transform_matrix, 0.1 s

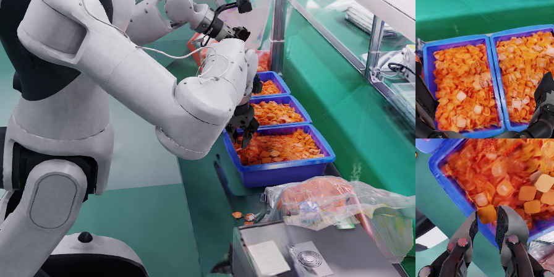R 373 -45 102, 17 25 -95, 83 -55 0, 23. L 460 262 214, 81 -7 -58, -11 -99 -3, 121. Camera 107 -1176 787, 14 85 -51, 99 -16 0
right matrix: 0.526 0.833 0.171 0.373 0.794 -0.553 0.254 -0.045 0.306 0.002 -0.952 0.102; gripper: 0.023
left matrix: 0.571 -0.109 0.814 0.460 -0.085 -0.994 -0.074 0.262 0.817 -0.027 -0.577 0.214; gripper: 0.121

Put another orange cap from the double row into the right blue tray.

right matrix: 0.533 0.827 0.179 0.397 0.787 -0.562 0.253 -0.056 0.310 0.006 -0.951 0.094; gripper: 0.000
